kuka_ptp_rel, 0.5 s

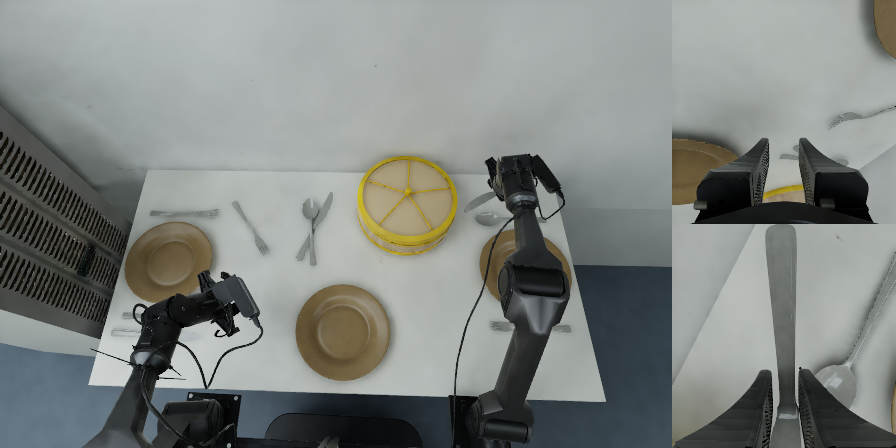R joints -5 131 -114 -15 60 63, 532 -401 107, 31 -25 -92, -86 -48 -16, 13. L joints 4 67 -34 -27 42 80, 242 242 123, 39 -26 -89, 83 51 21, 25. Camera 12 -1 990, 43 2 -90, 1 -100 -2

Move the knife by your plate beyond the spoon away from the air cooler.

R: PTP_REL {A1 -1.51, A2 6.86, A3 -4.27, A4 -6.56, A5 0.19, A6 22.24}
R: GRIP(0.0)
